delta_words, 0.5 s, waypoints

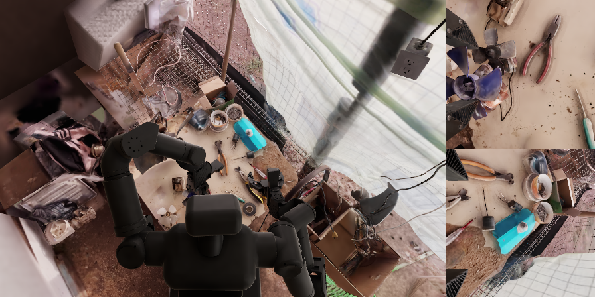R 197 1163 404, -12 60 79, 99 3 13, 108. L -110 1205 284, -12 98 -18, 70 -4 -71, 71. Camera 1354, 1 91 40, 100 -1 0

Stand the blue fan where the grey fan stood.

L right 90 down 30 near 30 ccw 23 tipright 1 close 15
